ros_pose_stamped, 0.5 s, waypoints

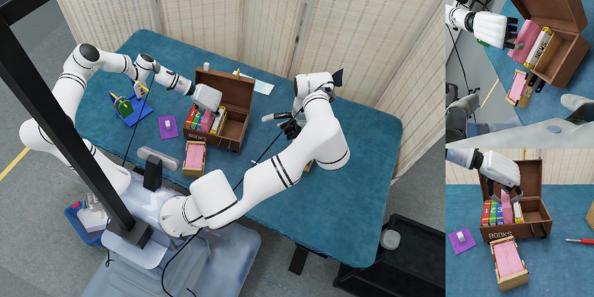R 423 -226 272, -4 85 -52, 53 -43 -73, 94, tips -5 70 143, -12 152 152, -15 87 76, -34 78 72, -51 80 66. L 453 36 141, -5 1 -100, 15 -99 -2, 26, tips 2 92 123, 21 119 149, 21 87 84, 37 78 73, 54 80 67. Camera -237 -341 1155, 48 22 -85, 42 -91 1
right_pose: {position: {x: 0.4234, y: -0.2263, z: 0.2715}, orientation: {x: -0.837, y: -0.248, z: -0.118, w: 0.473}}
right_gripper: {position: 0.0939}
right_thumb: {thumb_x: -0.0050, thumb_y: 0.0701, thumb_z: 0.1434}
right_index: {index_x: -0.0119, index_y: 0.1522, index_z: 0.1518}
right_middle: {middle_x: -0.0154, middle_y: 0.0867, middle_z: 0.0764}
right_ring: {ring_x: -0.0343, ring_y: 0.0785, ring_z: 0.0725}
right_little: {little_x: -0.0515, little_y: 0.0804, little_z: 0.0663}
left_pose: {position: {x: 0.4525, y: 0.0362, z: 0.1410}, orientation: {x: -0.997, y: -0.074, z: 0.026, w: 0.006}}
left_gripper: {position: 0.0264}
left_thumb: {thumb_x: 0.0018, thumb_y: 0.0925, thumb_z: 0.1227}
left_index: {index_x: 0.0208, index_y: 0.1190, index_z: 0.1488}
left_middle: {middle_x: 0.0212, middle_y: 0.0867, middle_z: 0.0838}
left_ring: {ring_x: 0.0370, ring_y: 0.0777, ring_z: 0.0726}
left_little: {little_x: 0.0543, little_y: 0.0799, little_z: 0.0672}

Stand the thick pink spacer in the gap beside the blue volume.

right_pose: {position: {x: 0.4236, y: -0.2263, z: 0.2717}, orientation: {x: -0.837, y: -0.248, z: -0.118, w: 0.473}}
right_gripper: {position: 0.1002}
right_thumb: {thumb_x: -0.0050, thumb_y: 0.0708, thumb_z: 0.1431}
right_index: {index_x: -0.0120, index_y: 0.1516, index_z: 0.1520}
right_ring: {ring_x: -0.0342, ring_y: 0.0785, ring_z: 0.0724}
left_pose: {position: {x: 0.4523, y: 0.0369, z: 0.1270}, orientation: {x: -0.997, y: -0.073, z: 0.027, w: 0.007}}
left_gripper: {position: 0.0000}
left_thumb: {thumb_x: 0.0018, thumb_y: 0.0924, thumb_z: 0.1229}
left_index: {index_x: 0.0208, index_y: 0.1186, index_z: 0.1487}
